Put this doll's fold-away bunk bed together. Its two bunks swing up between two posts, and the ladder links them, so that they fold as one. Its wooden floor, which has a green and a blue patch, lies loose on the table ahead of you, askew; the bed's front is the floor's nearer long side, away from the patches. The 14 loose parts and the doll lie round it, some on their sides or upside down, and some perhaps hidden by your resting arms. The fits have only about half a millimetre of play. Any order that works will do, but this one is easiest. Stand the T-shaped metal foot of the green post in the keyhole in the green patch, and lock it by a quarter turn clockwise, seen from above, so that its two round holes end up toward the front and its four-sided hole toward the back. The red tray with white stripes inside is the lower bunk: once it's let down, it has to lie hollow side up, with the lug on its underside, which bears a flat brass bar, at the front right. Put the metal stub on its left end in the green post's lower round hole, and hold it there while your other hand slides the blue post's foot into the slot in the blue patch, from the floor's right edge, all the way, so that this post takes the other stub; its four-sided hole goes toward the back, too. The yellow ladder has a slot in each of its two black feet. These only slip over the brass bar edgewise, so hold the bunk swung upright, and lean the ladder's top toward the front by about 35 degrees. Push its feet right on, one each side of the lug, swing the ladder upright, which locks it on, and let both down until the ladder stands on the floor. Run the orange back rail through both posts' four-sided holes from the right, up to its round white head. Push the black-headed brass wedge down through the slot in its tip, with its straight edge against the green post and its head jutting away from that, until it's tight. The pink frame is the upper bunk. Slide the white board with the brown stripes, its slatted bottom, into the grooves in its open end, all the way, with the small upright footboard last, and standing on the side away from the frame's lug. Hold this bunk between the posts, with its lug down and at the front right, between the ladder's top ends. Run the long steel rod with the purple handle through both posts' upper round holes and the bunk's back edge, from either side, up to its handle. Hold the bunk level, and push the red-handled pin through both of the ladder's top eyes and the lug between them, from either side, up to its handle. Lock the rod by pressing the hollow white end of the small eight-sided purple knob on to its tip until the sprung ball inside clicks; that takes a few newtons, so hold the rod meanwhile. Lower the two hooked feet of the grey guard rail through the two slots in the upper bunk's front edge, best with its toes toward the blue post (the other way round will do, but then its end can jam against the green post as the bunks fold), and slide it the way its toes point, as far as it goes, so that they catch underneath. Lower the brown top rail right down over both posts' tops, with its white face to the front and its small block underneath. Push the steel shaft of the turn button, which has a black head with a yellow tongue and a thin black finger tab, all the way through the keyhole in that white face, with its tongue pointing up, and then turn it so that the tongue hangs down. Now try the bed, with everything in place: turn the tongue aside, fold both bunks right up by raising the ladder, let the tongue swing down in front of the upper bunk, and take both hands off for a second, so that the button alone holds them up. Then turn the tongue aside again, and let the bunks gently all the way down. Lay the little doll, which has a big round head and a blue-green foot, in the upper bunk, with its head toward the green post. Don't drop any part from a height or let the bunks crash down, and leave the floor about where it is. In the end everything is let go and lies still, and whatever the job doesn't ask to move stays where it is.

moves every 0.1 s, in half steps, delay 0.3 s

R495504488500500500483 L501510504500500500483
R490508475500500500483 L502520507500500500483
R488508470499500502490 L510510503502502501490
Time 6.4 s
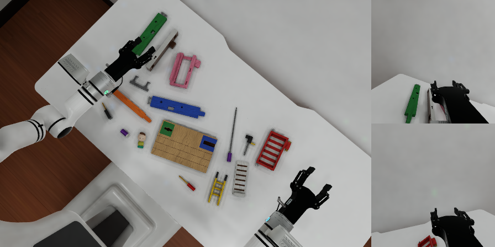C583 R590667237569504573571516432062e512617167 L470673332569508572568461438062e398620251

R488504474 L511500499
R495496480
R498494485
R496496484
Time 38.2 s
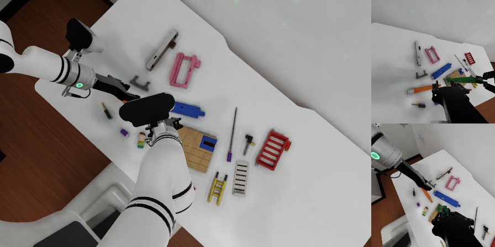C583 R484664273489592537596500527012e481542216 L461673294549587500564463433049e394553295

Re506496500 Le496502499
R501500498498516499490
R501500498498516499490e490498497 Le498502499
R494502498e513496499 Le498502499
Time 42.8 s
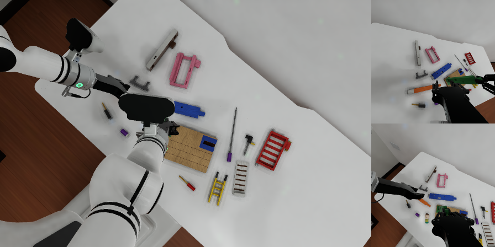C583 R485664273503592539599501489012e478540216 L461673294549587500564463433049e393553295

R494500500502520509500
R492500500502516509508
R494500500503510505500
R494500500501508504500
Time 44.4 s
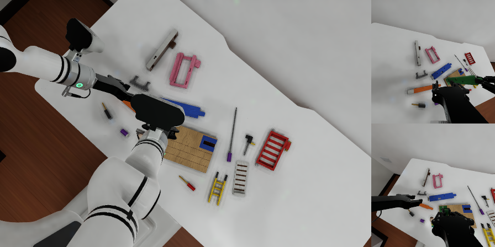C583 R485664273504591541594510467013e478540216 L461673294549587500564463433049e393553295

R504498501
R503498503
R504498501
hold
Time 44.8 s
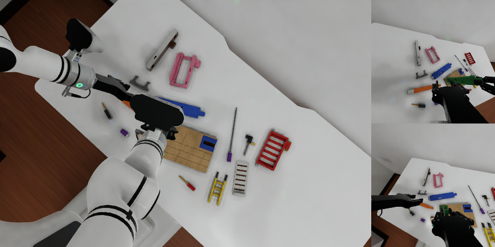C583 R484665272504591541594511467022e478540216 L461673294549587500564463433049e393553295

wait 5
Le498502499
Le498502499
L499500502e500500500
Le502498501
Le506496500
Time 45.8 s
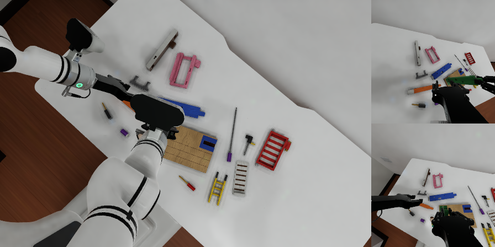C583 R485664272504591541594511467021e478540215 L461673294549587500564464432049e393553295

Le508496500
Le510494501
L502500501e512494501
L502498499e510494501
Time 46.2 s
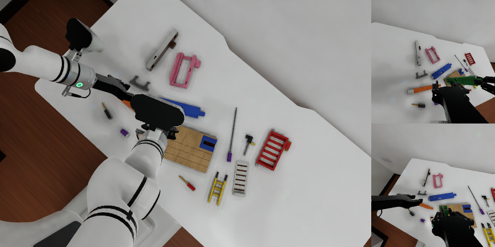C583 R485664272504591541594511467021e478540215 L461673294549587500565463433049e393553295

L503498497e506498500
L501500496
hold
hold
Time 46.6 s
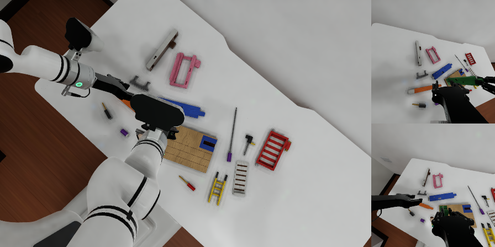C583 R485664272504591541594511467021e478540215 L461673295549587500565464433049e394553295

hold
hold
hold
hold
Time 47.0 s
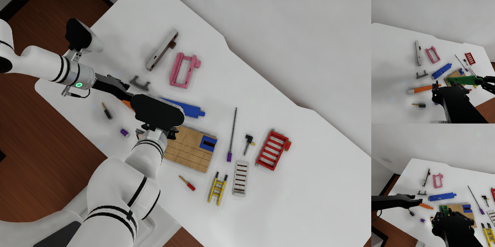C583 R485664272504591541594511467021e478540215 L461673295549587500564464433049e394552295

hold
R498480491493496504500
R497458481488494507500
R505444474483492510500
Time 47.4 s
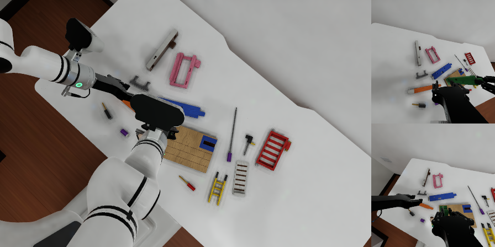C583 R485664272504591541594511467021e478539215 L461673295549587500564463433049e394552295

R513446460476492512500
R512456472483496510500
R522480471486498507500
R539498457484498506500
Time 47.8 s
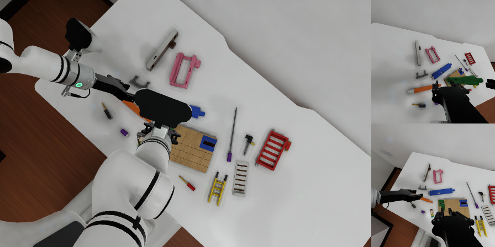C583 R486657266497595530595512470021e479533213 L461673294549587500564463433049e394552295

R549504451483500508500
R548508453487500509500 L504506499502508501500
R551512456492498508500e554506498 L508512500506516502500
R551514456493500511500e557510497 L501520502507516504500
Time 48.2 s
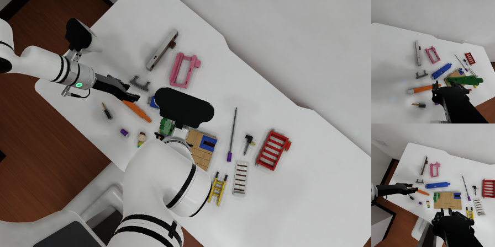C583 R492653258492598518595513470021e485530212 L461673294549587500564463433049e394553295

R549516457500500515500 L500524500507518506500e506522502
R552518460506498516500 L510522501509522505500
R555518459508498517500 L508524500507518504500
R554518463512498516500 L509522498510522503500
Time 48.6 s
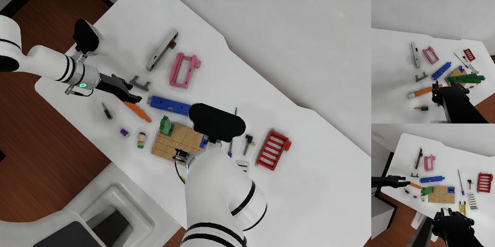C583 R503656249485598512595517473021e498531210 L463675295548588498556468424049e393557295

R556518463516498517500 L511522499510524503500
R553518465516498517500 L509524498507522504500
R555520465516502511500 L509524498505518504500
R556522463515504504500 L505524497507520504500
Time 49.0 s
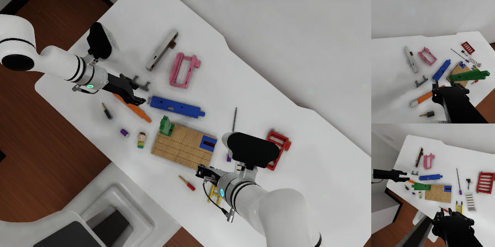C583 R514660240474595518593530480021e519535203 L466679295546589497543475413049e394562295

R556522461515504504500 L509522498508522502500
R556524461516508496500 L512522501508524502500
R559526460514514487500e538514436 L508526500507522504500
R545522463511514489500e530514442 L507524498505520504500
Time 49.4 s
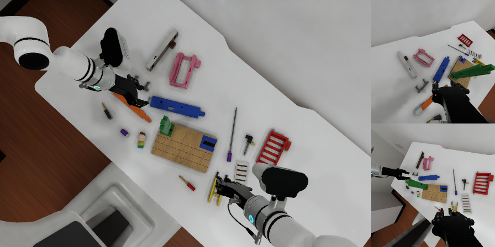C583 R525664233468590529592537486021e535541189 L468683295544590495527482406049e395568295

R547524465512518485500 L513524497508526502500
R549526464516520479500 L515530500510530503500
R534518468507518489500 L507522496505516504500
R528516466502516492500 L509520496504516501500
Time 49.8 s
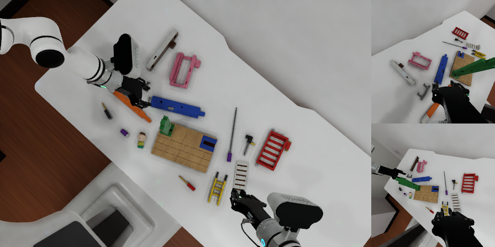C583 R535669226478589540594530485021e543545176 L471687295541591494509489401049e398574294

R525512484510510486500 L516526500510532501500
R517514476504512495500 L518534496506524502505
R507512475498508501500 L513534491503516503505
L514528495502512501500
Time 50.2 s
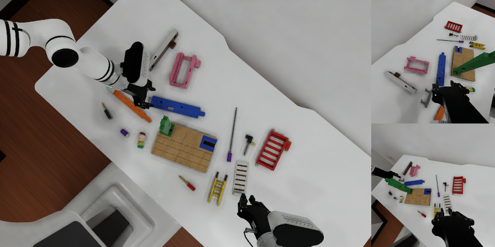C583 R542672223491587549595521479021e548551159 L473692296539592492490496401049e402579292

R499498504 L513522497502512501500
R501498504 L505512497
R501498504 L504510495
L507510498
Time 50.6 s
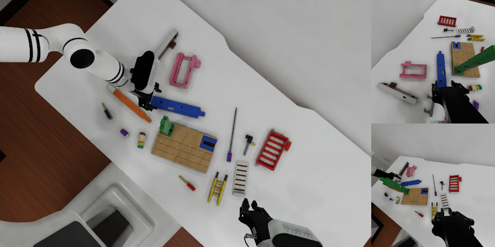C583 R543674219494587549595520475021e548554151 L476698295537593491477499403054e406585290

L507512496
L507512496
L507514498
L505510497
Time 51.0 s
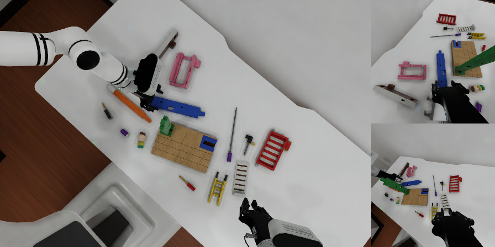C583 R543673219494587550595520475021e549554152 L477701295536593490476499403054e408588288

L503504497
hold
hold
hold
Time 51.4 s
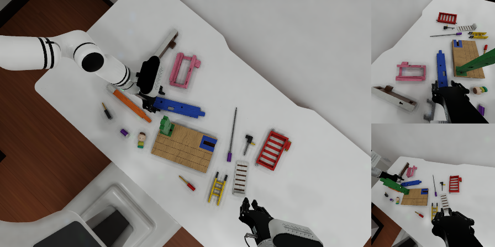C583 R544673219494587550595520475021e549554152 L478703294536593490476499403054e410590287

L506510500
L508518500501498498500
L507516496
L505514497498498499494
L504514499498498499494
